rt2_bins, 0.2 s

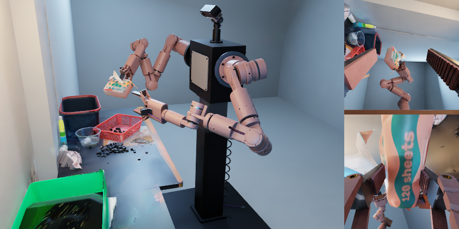R 478 -135 412, 54 62 -57, -36 -43 -82, 45. L 473 175 415, 50 -86 9, 8 14 99, 80. Base. Camera 734 1531 852, -29 -89 -34, -95 31 0

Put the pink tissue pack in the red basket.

0 128 128 128 128 128 128 255 128 128 127 128 128 128 1 128 128 128
